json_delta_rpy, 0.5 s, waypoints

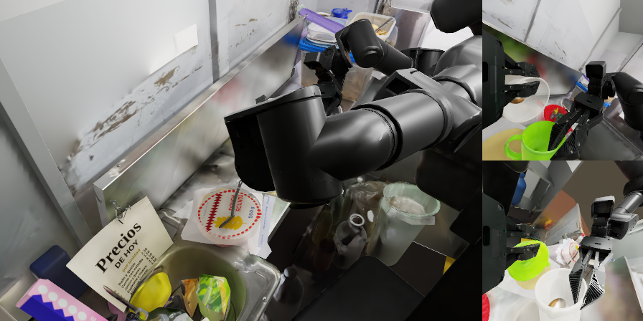R 285 147 139, -40 74 -54, 90 21 -38, 8. L 422 202 211, 75 -63 -20, -47 -29 -83, 7. Camera -159 757 740, 57 -46 -68, -62 -78 0

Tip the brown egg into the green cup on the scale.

{"right": {"position": {"x": -1.4, "y": 3.3, "z": 7.2}, "rotation": {"roll": 0.1, "pitch": 2.0, "yaw": 0.5}, "grip": 0.00}, "left": {"position": {"x": -31.1, "y": -21.0, "z": 7.3}, "rotation": {"roll": 7.8, "pitch": -15.8, "yaw": -2.2}, "grip": 0.00}}
